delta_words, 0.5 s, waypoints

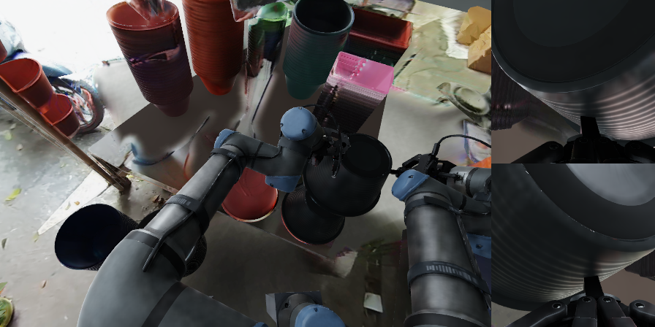R 499 635 313, -26 81 52, 30 -45 84, 0. L 282 635 390, 52 81 26, -29 45 -84, 0. Camera 1070, 2 88 47, 100 -2 0

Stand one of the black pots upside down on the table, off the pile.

R right 77 down 8 away 103 tipaway 0 L right 84 down 8 away 99 tipaway 0
